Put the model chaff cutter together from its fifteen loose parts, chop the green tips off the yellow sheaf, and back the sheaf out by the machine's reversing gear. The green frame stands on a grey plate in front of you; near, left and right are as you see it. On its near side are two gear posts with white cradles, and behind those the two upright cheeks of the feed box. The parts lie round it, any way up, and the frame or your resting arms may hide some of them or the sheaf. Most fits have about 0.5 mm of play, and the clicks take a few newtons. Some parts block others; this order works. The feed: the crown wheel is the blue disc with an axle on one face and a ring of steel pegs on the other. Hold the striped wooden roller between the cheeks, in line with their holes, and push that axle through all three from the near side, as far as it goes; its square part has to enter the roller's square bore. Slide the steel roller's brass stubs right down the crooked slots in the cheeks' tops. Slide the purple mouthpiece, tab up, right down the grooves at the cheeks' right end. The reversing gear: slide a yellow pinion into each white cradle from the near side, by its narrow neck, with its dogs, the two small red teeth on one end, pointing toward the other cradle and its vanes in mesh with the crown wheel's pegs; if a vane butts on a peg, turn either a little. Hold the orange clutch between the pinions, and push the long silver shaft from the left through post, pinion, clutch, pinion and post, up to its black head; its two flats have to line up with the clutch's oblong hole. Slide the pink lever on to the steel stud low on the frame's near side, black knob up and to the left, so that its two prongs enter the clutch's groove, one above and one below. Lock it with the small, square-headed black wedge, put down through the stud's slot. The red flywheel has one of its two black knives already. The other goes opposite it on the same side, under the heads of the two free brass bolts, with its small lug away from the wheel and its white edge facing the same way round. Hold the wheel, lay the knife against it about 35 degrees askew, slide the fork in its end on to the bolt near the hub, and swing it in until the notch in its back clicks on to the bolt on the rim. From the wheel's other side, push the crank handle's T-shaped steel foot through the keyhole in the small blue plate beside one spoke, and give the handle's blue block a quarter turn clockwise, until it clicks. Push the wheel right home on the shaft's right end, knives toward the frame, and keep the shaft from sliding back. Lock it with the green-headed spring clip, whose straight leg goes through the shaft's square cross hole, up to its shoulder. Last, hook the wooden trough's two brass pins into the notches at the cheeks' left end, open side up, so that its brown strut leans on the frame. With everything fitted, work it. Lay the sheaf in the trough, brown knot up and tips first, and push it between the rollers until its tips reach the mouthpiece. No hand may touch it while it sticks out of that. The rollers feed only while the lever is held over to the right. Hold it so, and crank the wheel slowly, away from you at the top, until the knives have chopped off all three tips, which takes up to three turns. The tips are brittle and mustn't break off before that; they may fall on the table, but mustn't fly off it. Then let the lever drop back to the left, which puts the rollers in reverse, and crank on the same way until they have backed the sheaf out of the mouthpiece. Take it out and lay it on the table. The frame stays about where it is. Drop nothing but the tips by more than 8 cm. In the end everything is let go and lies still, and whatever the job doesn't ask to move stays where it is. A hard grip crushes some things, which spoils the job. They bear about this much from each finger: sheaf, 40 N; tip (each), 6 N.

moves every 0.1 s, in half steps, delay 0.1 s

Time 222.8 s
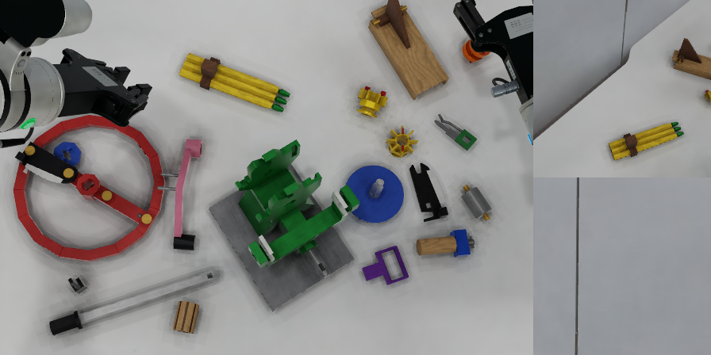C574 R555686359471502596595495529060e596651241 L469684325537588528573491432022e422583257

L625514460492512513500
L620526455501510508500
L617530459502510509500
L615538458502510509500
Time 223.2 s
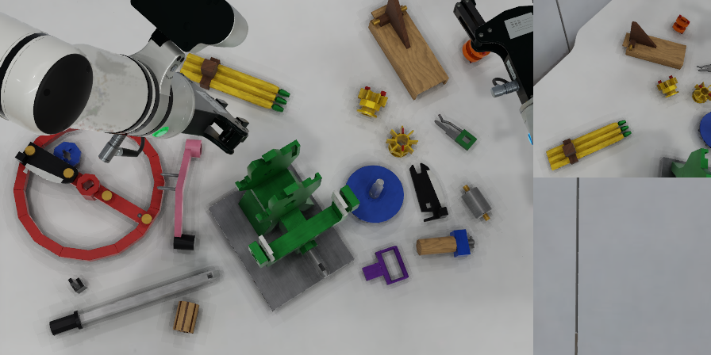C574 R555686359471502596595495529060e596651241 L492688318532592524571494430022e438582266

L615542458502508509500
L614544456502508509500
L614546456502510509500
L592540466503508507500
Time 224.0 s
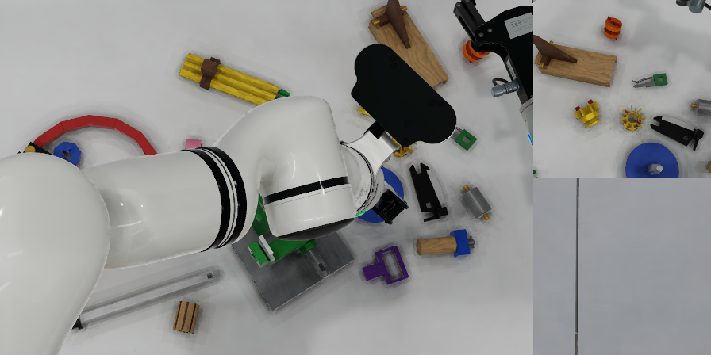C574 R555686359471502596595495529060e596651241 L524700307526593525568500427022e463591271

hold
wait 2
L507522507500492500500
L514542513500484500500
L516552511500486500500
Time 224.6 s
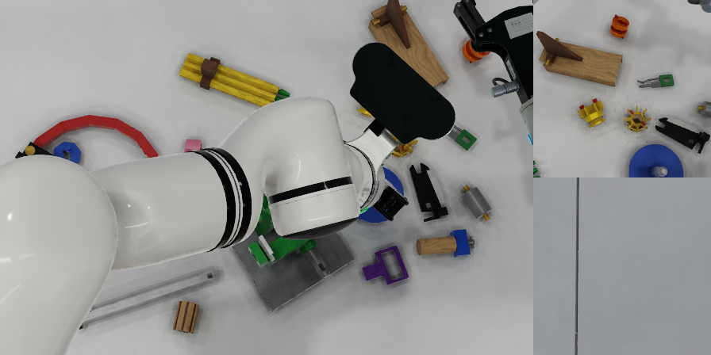C574 R555686359471502596595495529060e596651241 L525704309525593526573500431022e465595270

L517548509500488500500e518566493
L513542508500490500500e509566494
L506530501498492502500
L506524501
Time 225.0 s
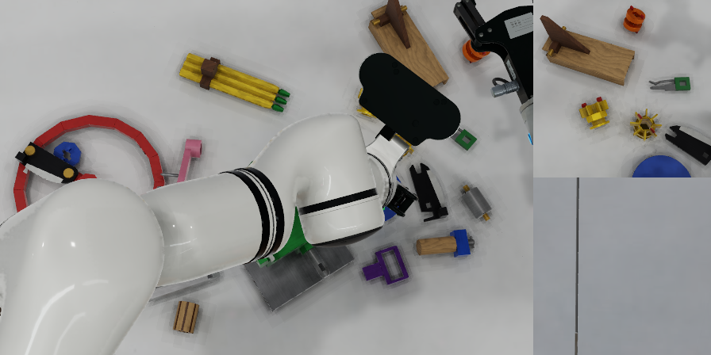C574 R555686359471502596595495529060e596651241 L527712311522593528577501437022e468605269

L508520503e499538492
L506520503e493542493
L500520500
L502516500
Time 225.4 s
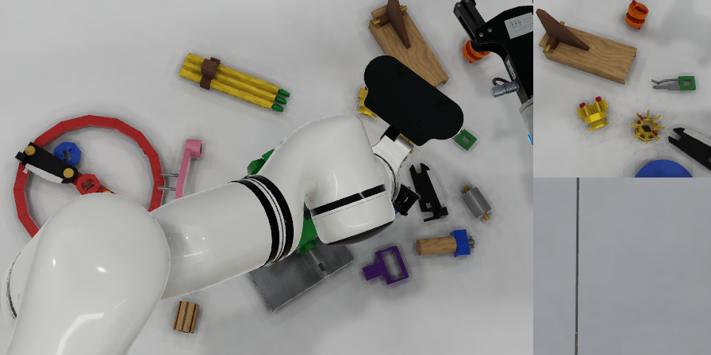C574 R555686359471502596595495529060e596651241 L528716312522593528578501437022e469611268

L504512503
L506512503
L506512501e499526492
L504508499498498498479e497522493
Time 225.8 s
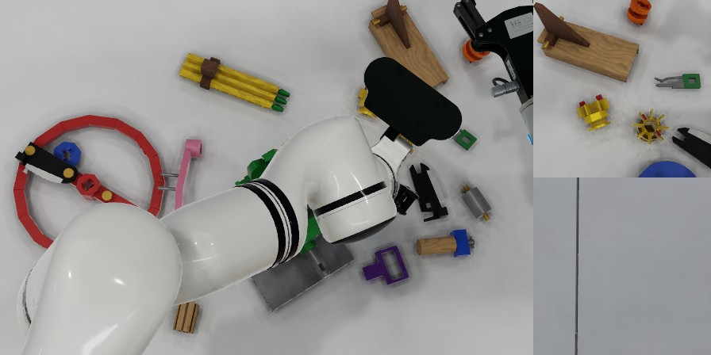C574 R555686359471502596595495529060e596651241 L529717313522593528577501437022e470614267

L499506496498498500479
L498502500500500500490
L500500500500500500493
L500500500500500500493
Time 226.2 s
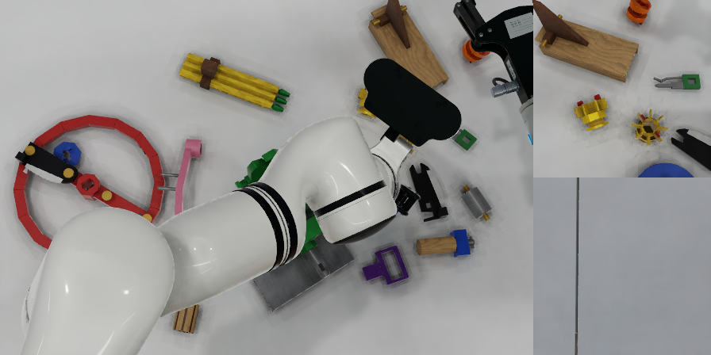C574 R555686359471502596595495529060e596651241 L529718313522593528578500437008e469615267

L500500500500500500493
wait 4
L500476500498498498493
L500450502498496498493
L495442517493478482493
L491450525483460468493
L481462527479452461493
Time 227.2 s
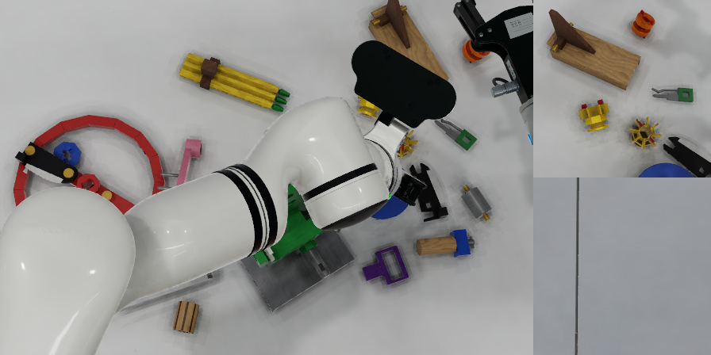C574 R555686359471502596595495529060e596651241 L528709314529592525586486451008e462612268

L483468525479452460493
L479468516477456459493
L476464508475458457493
R489498482503488494466 L471460501474458455493
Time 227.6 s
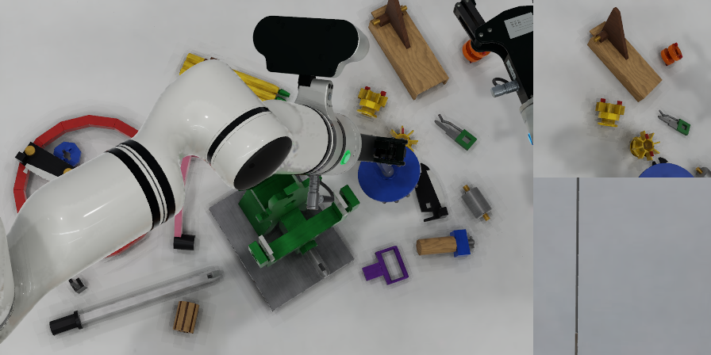C574 R555686359471502596595495529060e598650241 L526702317549585522587454484008e446615266

R478494463506476489466 L466458496474458455493
R472490442510462481477 L463456491472460454493
R465486426511452476494 L464456487472464452493
R464484420513450472500 L460456485472464452493
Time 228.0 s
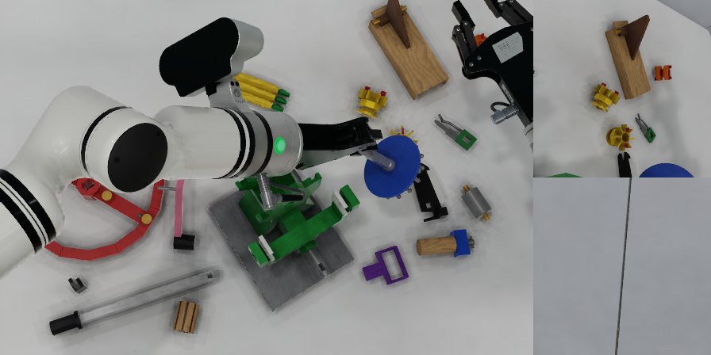C574 R546684347446502584583483553026e606645243 L520692315569569523566427518008e430621257

R464482420515450472500 L457460482470464452493
R458482421513448472500 L453464481468468451493
R458482421513446474500 L449468480466470451493
R458480421515446474500 L445474480462474450493
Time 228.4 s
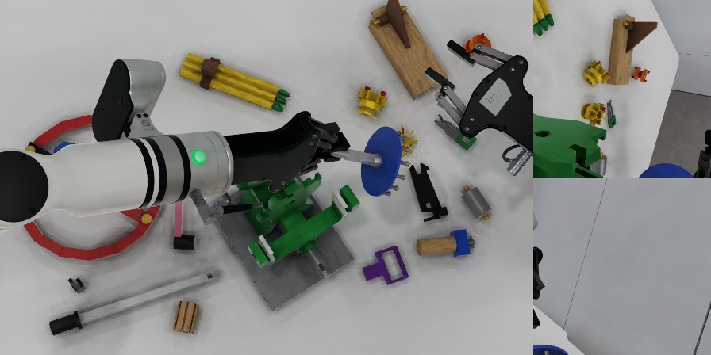C574 R536681329419508559552464577026e615634248 L512683311584547528531417547008e420631243

R457482423515446474500 L439478481463476448493
R453480422513446474500 L448484486469482458493
R453480422515448474500 L462490487475488469493
R463482436511458482500 L481492494489494484493
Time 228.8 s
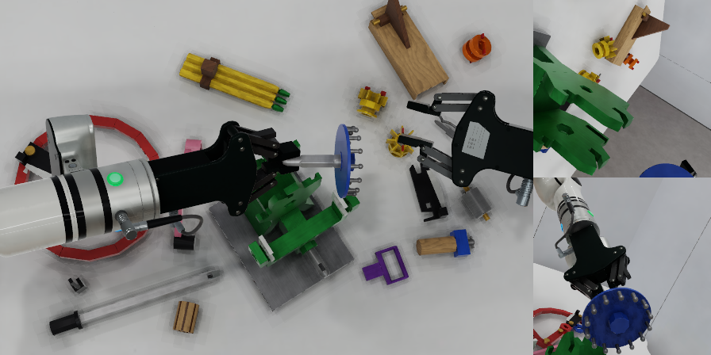C574 R527679312406521525512450586026e617623257 L502680307591527530500426567008e419637234

R472488452507468485500 L494498499
R486494477504482491500
R495496495502494498500e500500500
Re503508492
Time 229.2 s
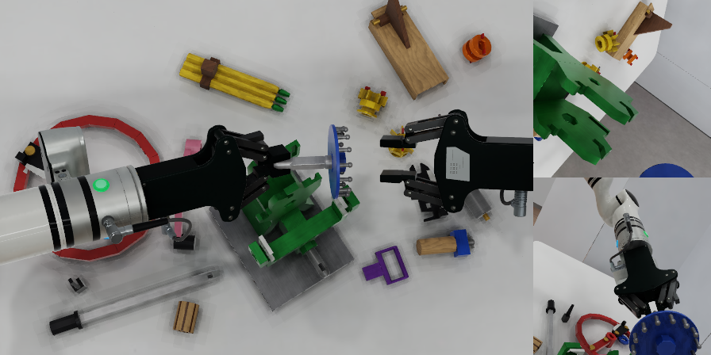C574 R523677306404526512496446584026e616617261 L501680307592526531498426568008e419638233

R503504496
R502502498
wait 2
R486506501
R473508503500502498500
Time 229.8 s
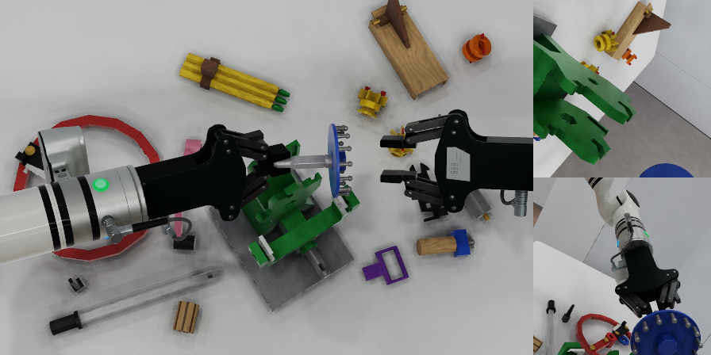C574 R523677306404526513497447585026e616618261 L501679307592526531498426568008e419638233

R469506500
R474502499
R477502502500500500500
R479502502
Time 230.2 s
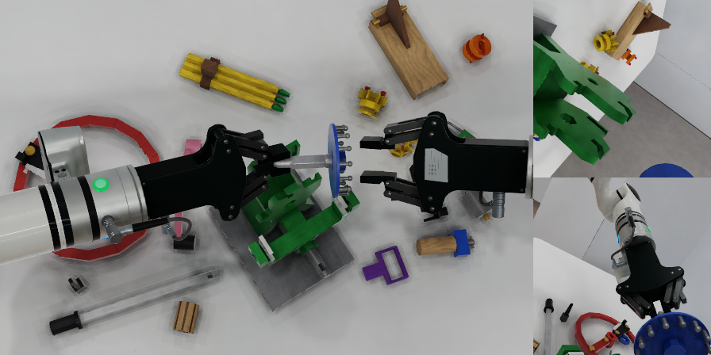C574 R518679307405528514497447585026e615619262 L501679307592526531498426568008e419638233

R482500501e497512495
R486500499e499512494
R488504498
R486506499
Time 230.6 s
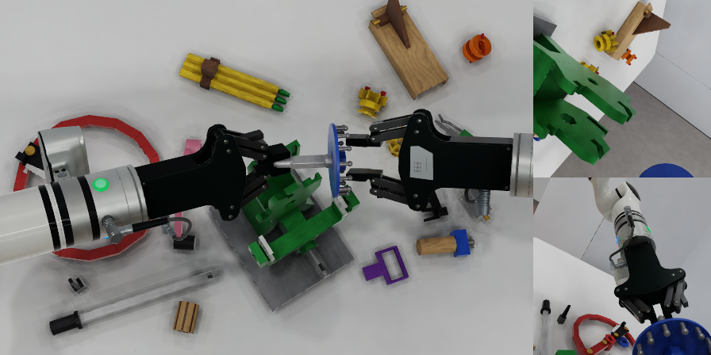C574 R515679307405527514497447585026e614620262 L501679307592526531498426568008e419638233

R488502500
R494500501498502500474
R498500502498502500474
R498498500500500500483
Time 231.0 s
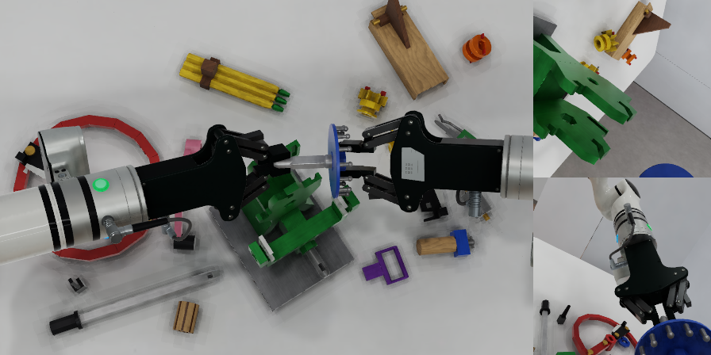C574 R514680307405528514497447585017e613621262 L501679307592526531498426568008e419638233

R498498500500500500483
R498498500500500502483
hold
hold
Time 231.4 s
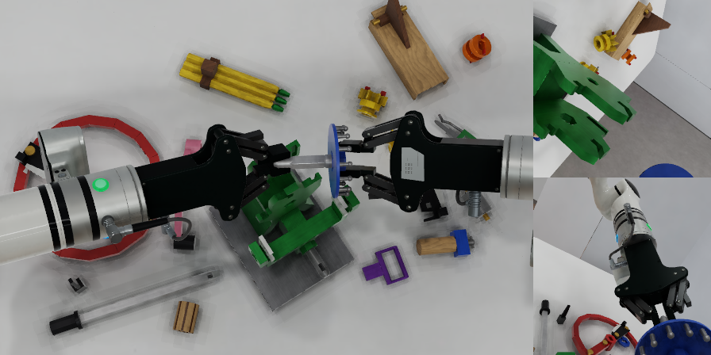C574 R514680307405527514497447585017e613621262 L501679307592526531498426568008e419638233

hold
hold
L500502500500500500514
L500502500500500500510
L500502500500500500507
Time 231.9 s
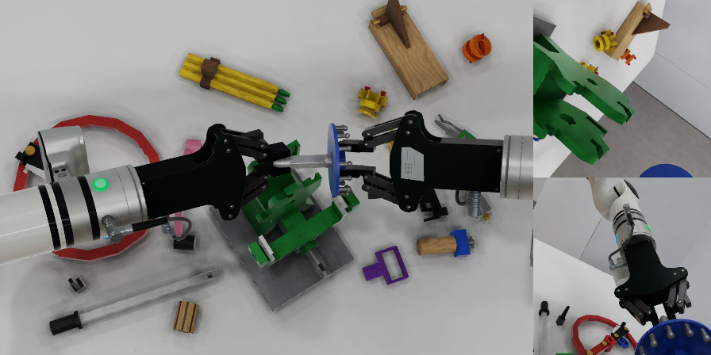C574 R513679307405527514498447585017e613621262 L501679307592525531498426567018e419638233

hold
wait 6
L475492491
L450486483
L444508471504512521518
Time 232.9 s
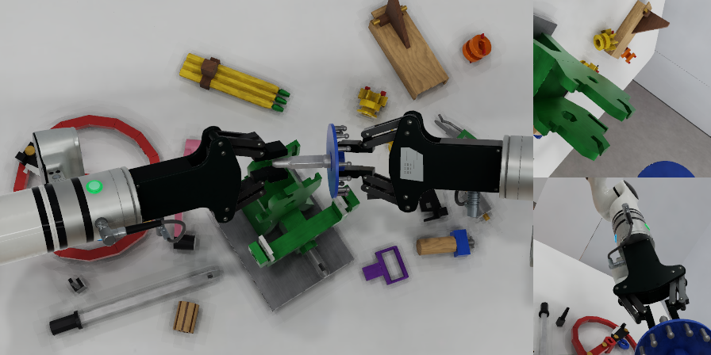C574 R513679307405527514498447585017e613621262 L497678306592525531498426567018e417636233

L453530459509528540518
L466538455513536549512
L471542456513538553500
L475544457514540555500
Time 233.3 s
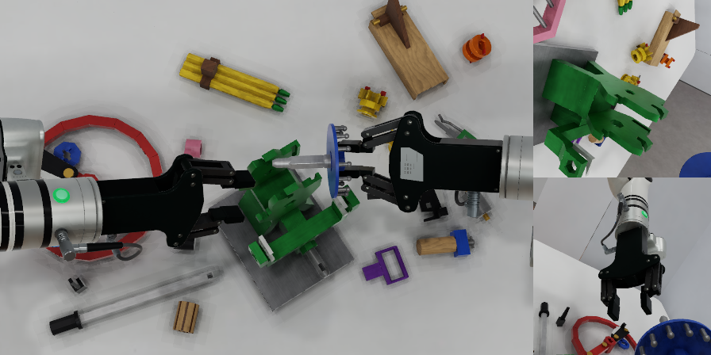C574 R513680307405527514498447585017e613621262 L489686296584553513537428558036e411626236

L475544461517540554500
L475542461515540554500
L475542461515540554500
L477540461517542554500
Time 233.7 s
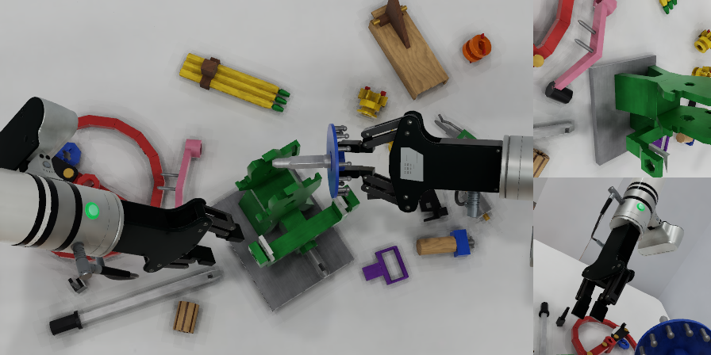C574 R513680307405527514498447585017e613621262 L484696287559581498576446536036e411615245

L477542459515542554500
L479540461515544552500
L479540461515544552500
L481542458515544552500
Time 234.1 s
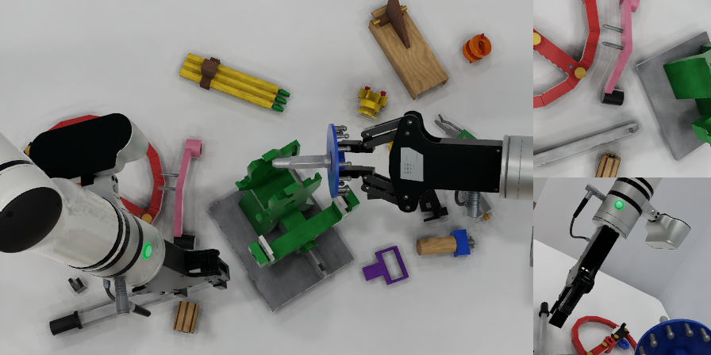C574 R513680307405527514498447585017e613621262 L478706279522597495597479508036e419608255

L484542456515544552500
L490532464511536541500
L495524473507530530500
L496512487503516517500
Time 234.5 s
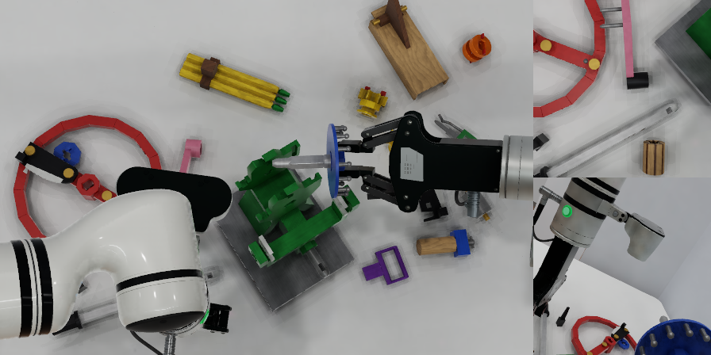C574 R513680307405527514498447585017e613621262 L474713272491600502598510483036e432607264

L503504492501506504500
hold
hold
hold
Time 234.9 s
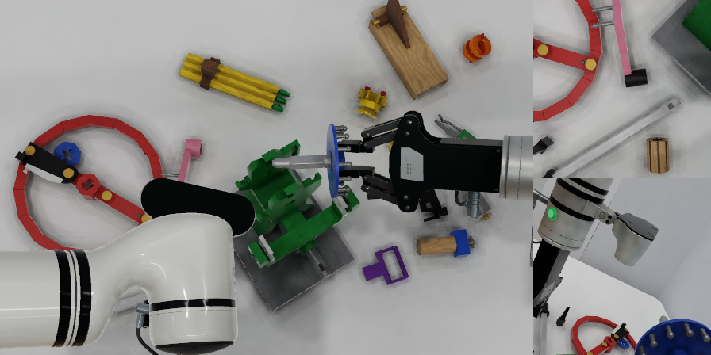C574 R513680307405527514498447585017e613621262 L474713271489599503597512481036e434608264

hold
L493518505493500482500
L489534514488500463500
L475548524488490453500
L475558524485490446500e416558417
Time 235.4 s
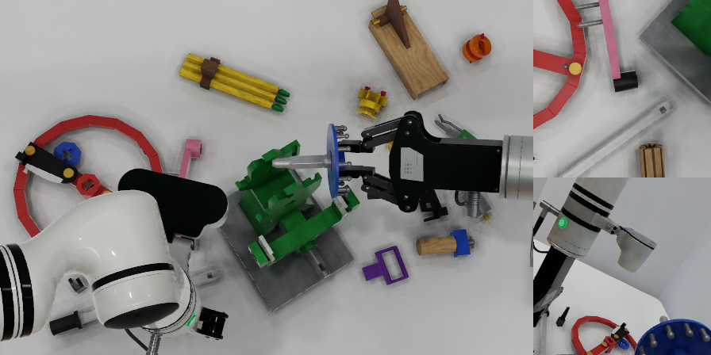C574 R513680307405527514498447585017e613621262 L474719273512599496596488476036e425612259

L481556515488488467500e462560442
L493554503493486484500
L511532494497496493500
L507516497
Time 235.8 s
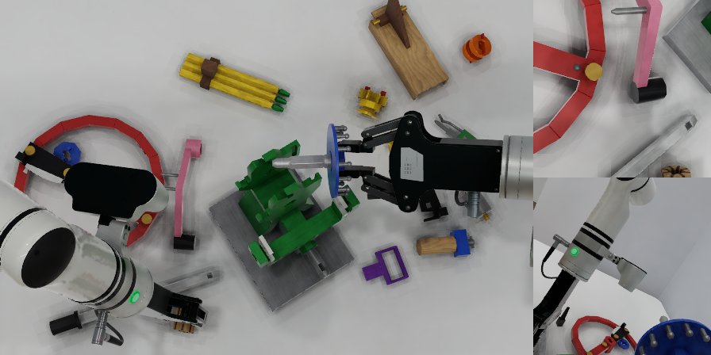C574 R513680307405527514498447585017e613621262 L472729275527596492594472482036e418620250

L506510501
L502510500
L502506500500500500464
L500502502500500500464
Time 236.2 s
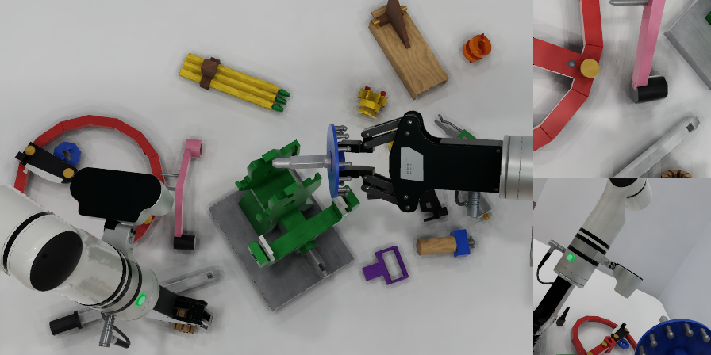C574 R513680307405527514498447585017e613621262 L473730275527596492594472482023e419622250

L500502500500500500478
L500500500500498500478
L500500500500500500478
hold
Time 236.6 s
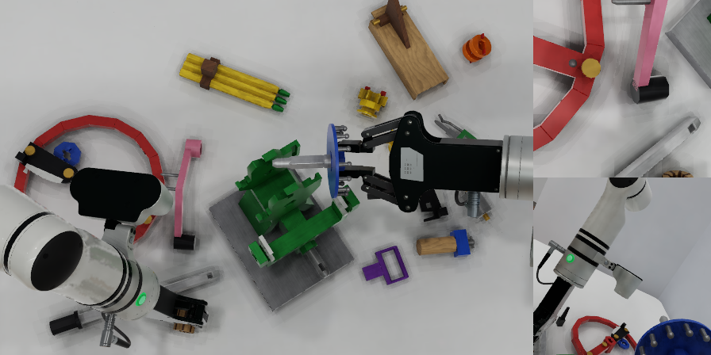C574 R513680307405527514498447585017e613621262 L473730275527596492594472482023e419622250

hold
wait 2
R506502487489508506490 L500476502
R513506474477516512490 L502450502500498500490
R521510453460526521490 L519424528502484498490
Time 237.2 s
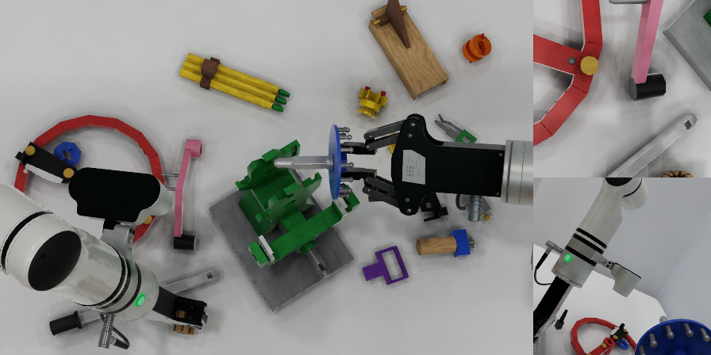C574 R515680305405524517504454589017e616623257 L473726275527596491594471483023e419619251

R525510442448534527490 L534414549502470498490
R526518438444538528490 L547410566505464497490
R521522443444540530490 L550412568505462497490
R509530451446540531490 L554414571505462497490
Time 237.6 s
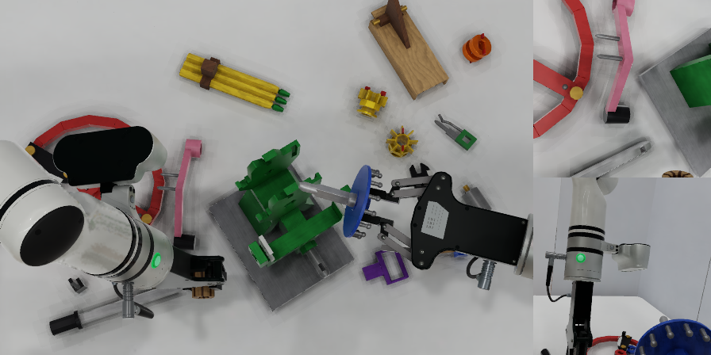C574 R520683294408516535534493594017e621631241 L482709286530595500595470510023e419610255

R498538457446540529490 L556416573505460497490
R483552468444542528490 L559420576507458497490
R474560477444542528490 L561426578506456499490
R462570485446542527490 L555454567504466499490
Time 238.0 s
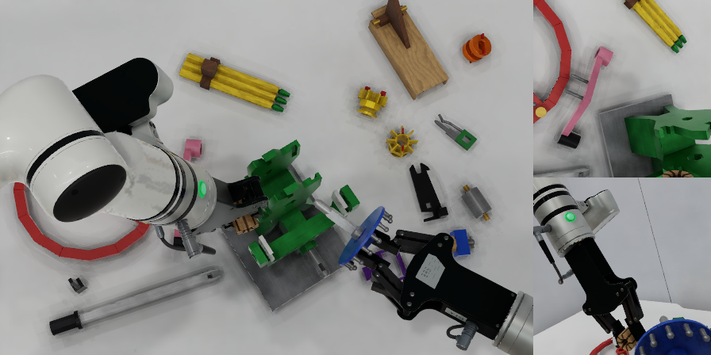C574 R518694287418517555557535574017e617642224 L493693301530595513585468542023e425603261

R457578492446544527490 L547482555504478499490
R460562495455536522490 L526498527502488498490
R468544498467526516490 L511498506
R484520501484514509490
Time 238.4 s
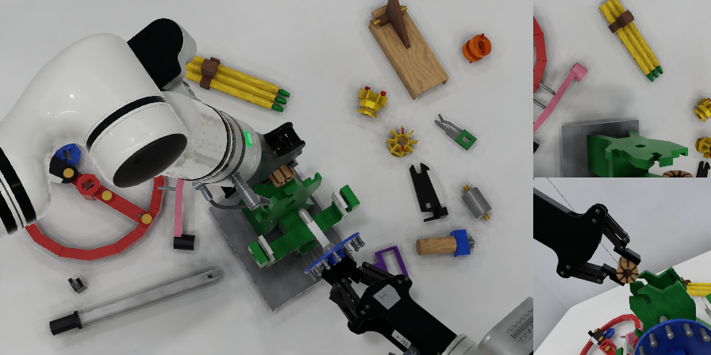C574 R512708286431526567565563543017e606651212 L499691308529594518579466550023e432601265

R492506499495504503490
hold
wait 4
L500506500500502498490
L502512500499504496490
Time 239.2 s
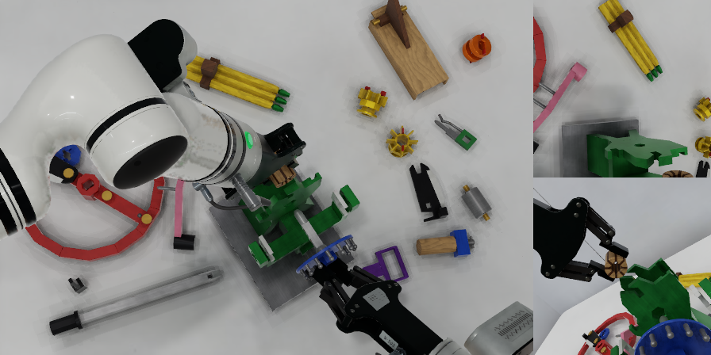C574 R511709286431526568565564540017e603652210 L499691308530594518580465549023e432601265

L500510500
L502508498
L502508498499500496490
L500510498
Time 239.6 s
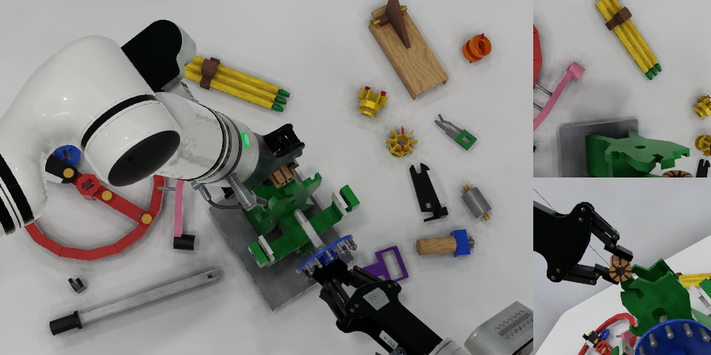C574 R511709286431526568565565540017e603652210 L499693308532593517580464548023e431603264

L500510498
L502508498
L500510500
L500508500
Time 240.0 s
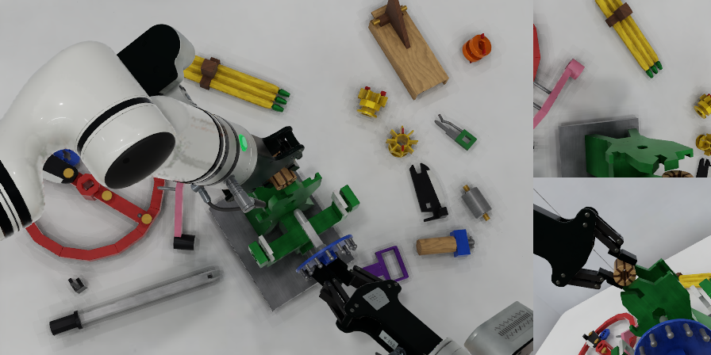C574 R511709286431526568565565540017e603652210 L499694308533593517579463549023e431604264

L500504498
hold
hold
L498514498
L498526498
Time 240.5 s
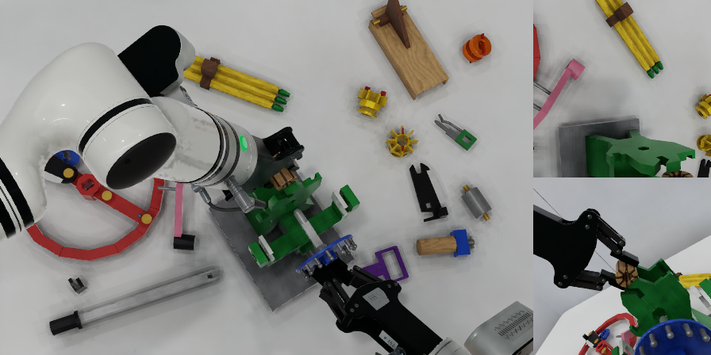C574 R511709286431526568565565540017e603652210 L499695308533593517579463549023e431605264

L500532498
L500532500
L500530498
L500528498
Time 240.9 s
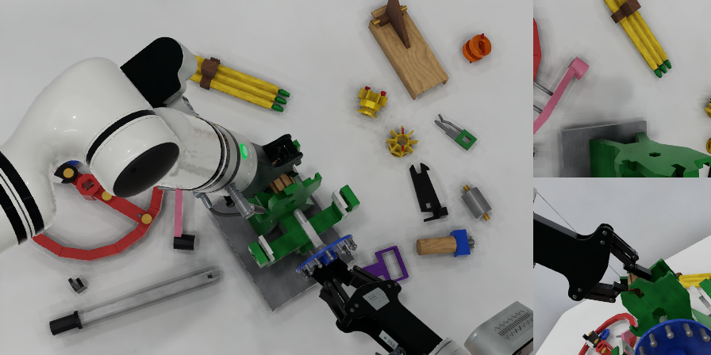C574 R511709286431526568565565540017e603652210 L499702308532593517579464549023e432608264

L500520500
L500516500
L500516500
L500516498
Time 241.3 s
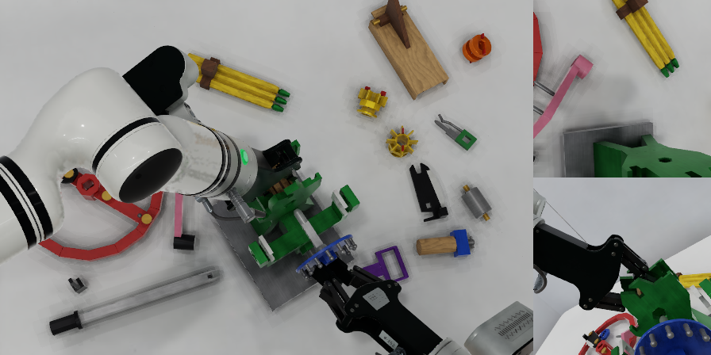C574 R511709286431526568565565540017e603652210 L499705308533593517579463549023e433611263

L500516498
L500514498
L498514500
L500510500
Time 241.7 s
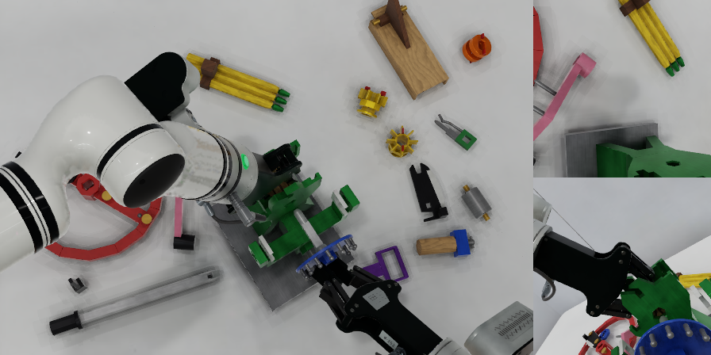C574 R511709286431526568565565540017e603652210 L499708308533593517579463549023e433612263

L500504500
hold
hold
R495500503
R491500506500500502490
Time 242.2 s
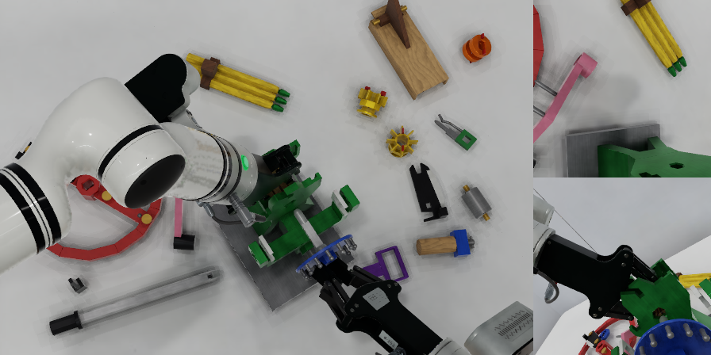C574 R511709286432526568565565540017e602652210 L499708308532593517579464549023e433613263

R490500510
R492500511
R492500511
R492502511
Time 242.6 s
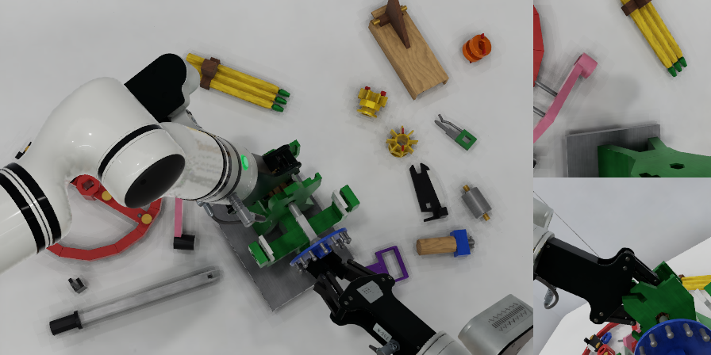C574 R509708288431526568564565540017e601653211 L499708308532593517579464549023e433613263

R492502509
R494502509
R495502507
R495500507
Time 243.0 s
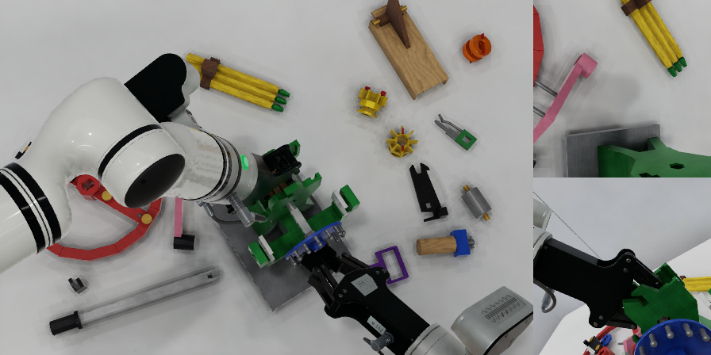C574 R508708290431526568564565540017e600654213 L499708308532593517579464549023e433613263

R495502505
R497500504
R500500500
hold
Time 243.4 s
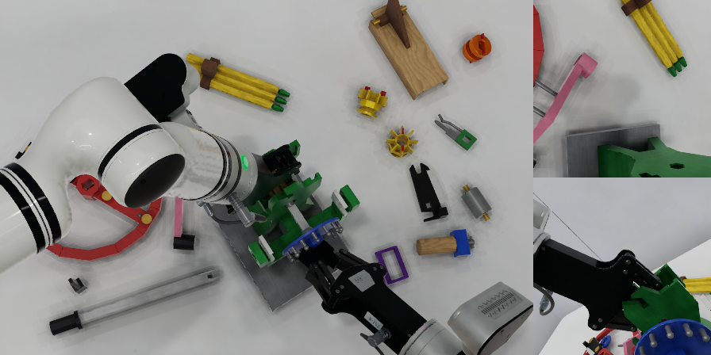C574 R507709291431526568564565540017e600654213 L499708308532593517579464549023e433613263

hold
R497500506
R494500509
R492500513
R492500513
R492500509497500508490
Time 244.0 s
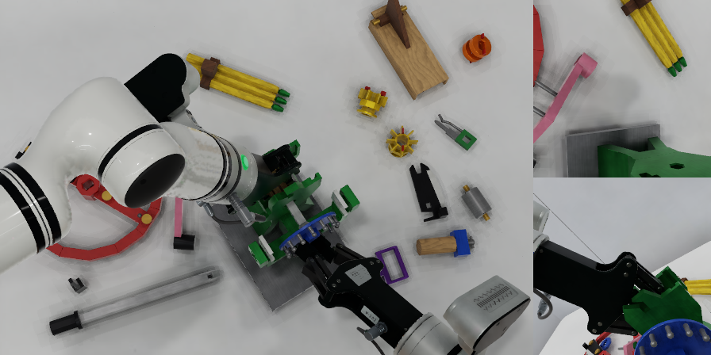C574 R506708293431526568564565540017e599654215 L499708308532593517579464549023e433613263

R495500505494500513490
R497500504500498500490
R499502504508498489490
R500502502509500485490
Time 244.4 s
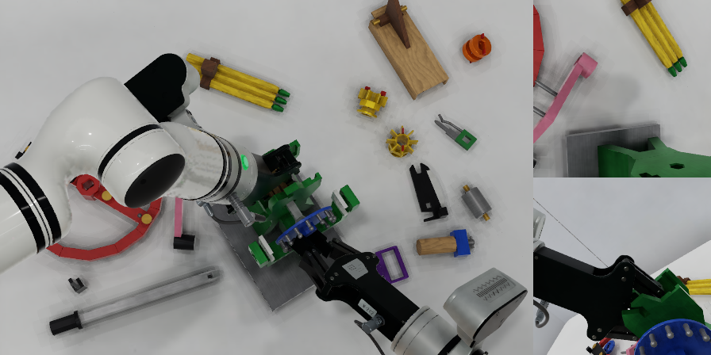C574 R505709294431525568563566540017e599655216 L499708308532593517579464549023e433613263

R500500502509500483490
R498500502500500500490
R495500503491502515490
R497500504497500508490
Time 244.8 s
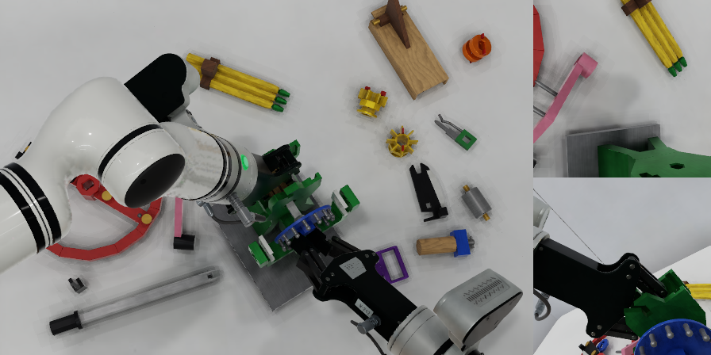C574 R505709295431525568564565540017e598655215 L499708308532593517579464549023e433613263

hold
hold
hold
L500500500500500500514
L500500500500500500505
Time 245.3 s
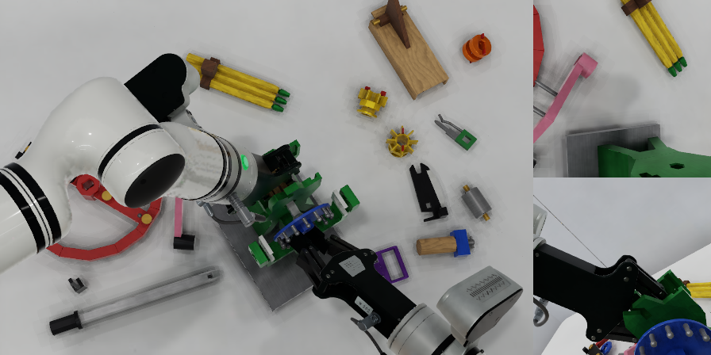C574 R505709295431525568564566540017e598655216 L499708308532593517579464549024e433613263

hold
hold
hold
hold
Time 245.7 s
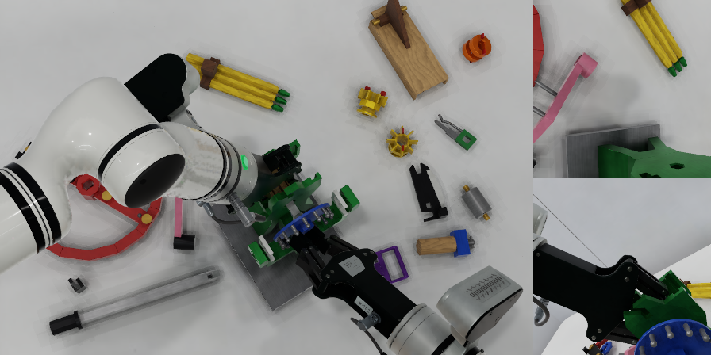C574 R505709295431525568564565541017e598655217 L499708308532593517579464549028e433612263

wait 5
R497500504 L494484497
R495500507 L487466494
R494500509 L483460495
R494498509 L484464497
R495498507 L488472498
